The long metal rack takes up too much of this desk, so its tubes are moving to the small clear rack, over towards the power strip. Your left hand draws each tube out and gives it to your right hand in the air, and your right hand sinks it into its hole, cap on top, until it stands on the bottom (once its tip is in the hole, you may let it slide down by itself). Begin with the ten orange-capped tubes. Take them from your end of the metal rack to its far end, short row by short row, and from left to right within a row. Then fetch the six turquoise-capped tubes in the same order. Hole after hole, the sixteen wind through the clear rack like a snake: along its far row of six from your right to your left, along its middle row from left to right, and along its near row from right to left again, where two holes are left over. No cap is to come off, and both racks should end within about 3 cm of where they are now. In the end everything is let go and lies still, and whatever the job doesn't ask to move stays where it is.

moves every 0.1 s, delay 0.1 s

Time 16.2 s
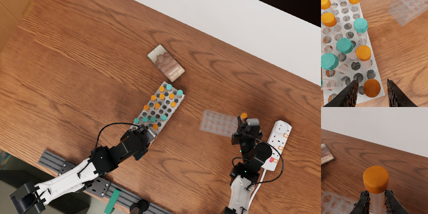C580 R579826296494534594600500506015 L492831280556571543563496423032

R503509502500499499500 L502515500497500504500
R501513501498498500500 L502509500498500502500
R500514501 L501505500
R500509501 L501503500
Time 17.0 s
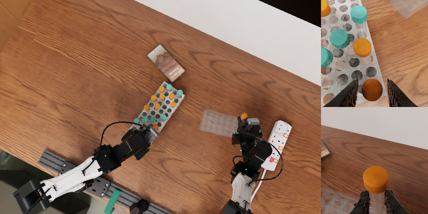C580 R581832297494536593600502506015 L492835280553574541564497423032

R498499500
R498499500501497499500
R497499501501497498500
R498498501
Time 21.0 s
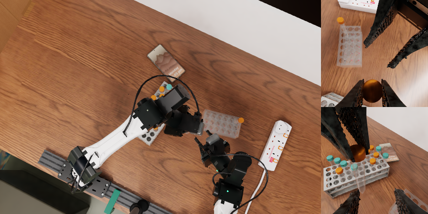C580 R537806278450536579584497554038 L531800283561576476469495405020

R488512509495500502500 L510498492502517494500
R492509505496500502500 L504494493501510495500
R495504503 L504491495501506495500
R497501501 L504490496500504496500
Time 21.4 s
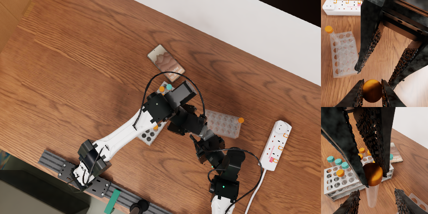C580 R534809281449537578583499555038 L534803282558575468455496411020

R496502501 L503491496500503497500
R496501500 L503491497500503497500
R496501500 L503491497500503497500
R497501500 L503493497500502497500
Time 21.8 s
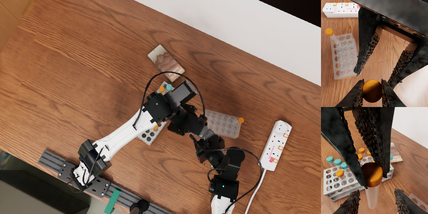C580 R534809281449538578584499555038 L534801282558574467454497411020

R498501500 L502497498
hold
hold
hold
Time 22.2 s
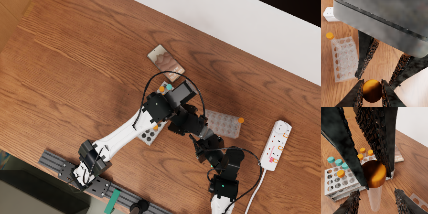C580 R533809281449538577583500555038 L534800281559573466453498412020

hold
R498500500500500500495
R497499500500500500495
R498500500500500500492
R500500500500501500492
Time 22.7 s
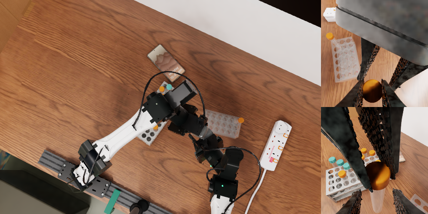C580 R533809281448538577583501556032 L535800281559573466453498412020

R501500500500501500492
R501500500500501500492
R501500500500501500492
R501500500500501499492
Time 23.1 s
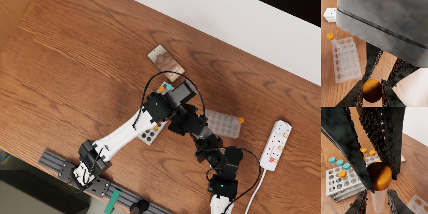C580 R532809281448538577583501555020 L535800281560573467453498412020

R501500499500500499492
R499500499500500500493
R499500499501500500494
R499500499500500500495
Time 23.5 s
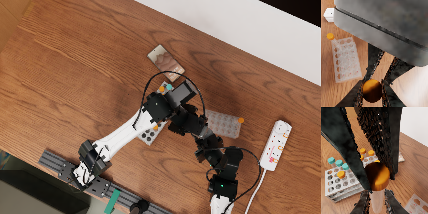C580 R533809281449538577584501555015 L535800281560573467453498412020

R499500499500500500495 L499500500499500501514
R499500499500499500506 L499500499499500501513
L499500499500500501507
hold
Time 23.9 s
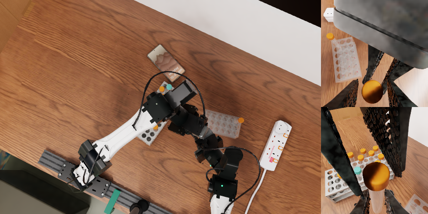C580 R533809281449538577584501555015 L535800281560573466453498412032

hold
hold
R503497498501500500500 L497497503
R505495498 L494495505
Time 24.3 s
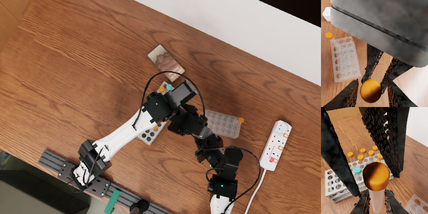C580 R533809281449538577584501555015 L534800281559573466453497412032

R514493500502502500500 L488493508500497499500
R524491503503504499500 L482491512501494499500
R538490512504510498500 L478491512500485499500
R547490521504514498500 L476490508500478498500
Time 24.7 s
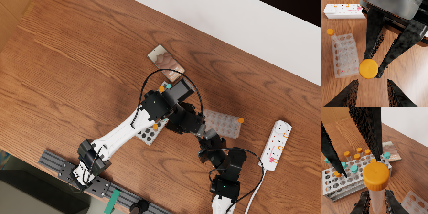C580 R537809281452538579586501552015 L532800283560574468456497410032

R558496529504519498500 L473490505499467499500
R566504533501523499500 L469493505497459501500
R568517532499525501500 L465498508494450503500
R567525530498526502500 L464502509492443503500
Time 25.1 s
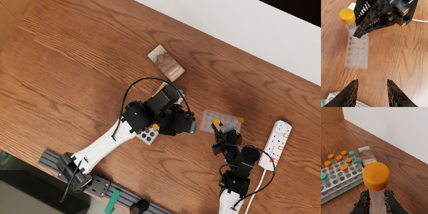C580 R554807289467534588593496536015 L525796285570571489483501401032

R557537522496523503500 L462507511492438502500
R547545515494519503500 L461510514493435502500
R533542507495514503500 L459521519494433501500
R522541501496509502500 L459530522496433500500
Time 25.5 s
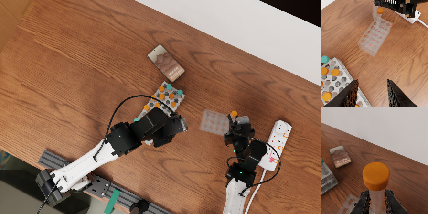C580 R569817297485534593598496518015 L515798284566572521535496407032

R515532499497506502500 L459543523498436500500
R513525500498505501500 L460548523500439499500
R511518500498504501500 L463549521502447498500
R509516498497504502500 L467549518503454497500
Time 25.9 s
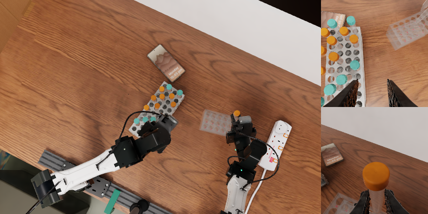C580 R572822298488533594599496514015 L506812285543576549579494439032

R508515497497503502500 L474545515504465498500
R507514497497503502500 L478542512504474499500
R507514497497503502500 L484528509504483499500
R507514497497503502500 L486518507504489500500
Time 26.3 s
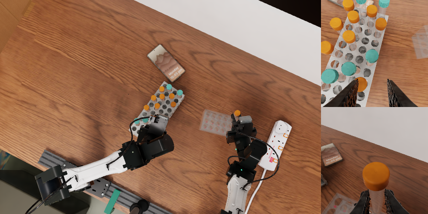C580 R572823298489533594599496513015 L501826288527575560594493466032

R505512497497503502500 L489509505503493501500
R504507499 L490506504503495502500
R502502500 L491506504503496502500
L491506504503496502500
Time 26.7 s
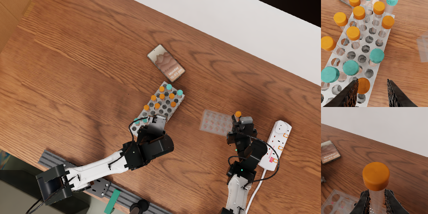C580 R574826298490535593599498511015 L500828288526575561595492470032

L491506503503496502500
L491506503503496502500
L493504503503497502500
L496502502502498501500
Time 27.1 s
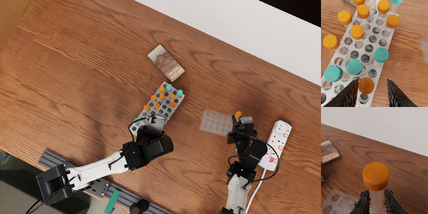C580 R574826298490536593599498511015 L499829289523574563596493472032

L498500501
hold
hold
hold
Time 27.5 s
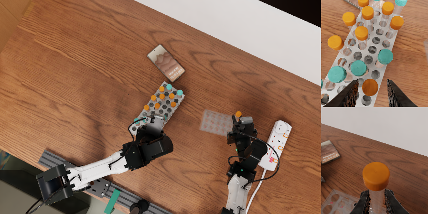C580 R574826298490536593599498511015 L498829289522573564596494474032

R500502500 L500504500499501502500
R500504501 L500507500499501503500
R500509501499499500500 L500514501498501505500
R500514501 L500517501498501506500
R500515501498499500500 L500517501498501505500
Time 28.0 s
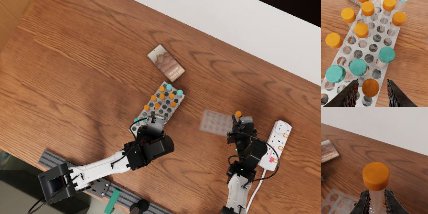C580 R574828298490536593599499511015 L498832289520575564596497474032

R500516501497498500500 L500514500498501504500
R499513500 L500507500
R499509500 L500503500
R498503500
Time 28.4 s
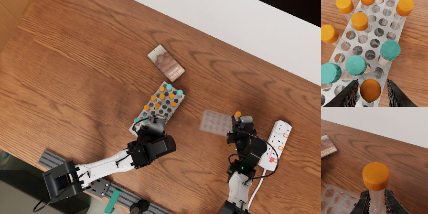C580 R575833298490539592599501511015 L498835289517576563597500474032

R498501500
R498501500
R498501500
R498501500
R498501500
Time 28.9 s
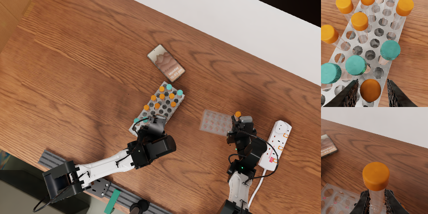C580 R575833298490539592599500511015 L498835289517576562596500474032

R498501500
R498501500
hold
hold
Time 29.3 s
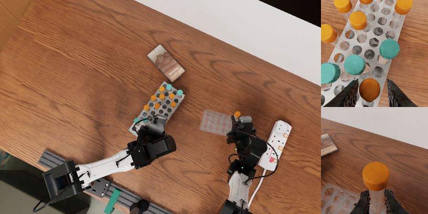C580 R575833298489538592599499512015 L498836289517577562596501473032

hold
R499501500499500501524 L500500500500499499495
R499501500499500501524 L500500500500499499495
R500501500499500500513 L500500500500499500492
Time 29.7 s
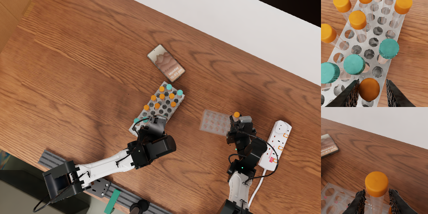C580 R574833298488538592599499513031 L498836289517577562596501473029

L500500500500499500492
L500500501500499499492
L500499501500499499492
L500499500500500499492
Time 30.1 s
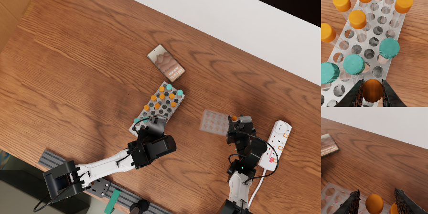C580 R574833298488538592599499513038 L498836289517577562596501473020

L500499500500500499495
L500499500500500499506
R502491502501501500500 L505489502501500498500
R503483504502501499500 L509479503502500496500
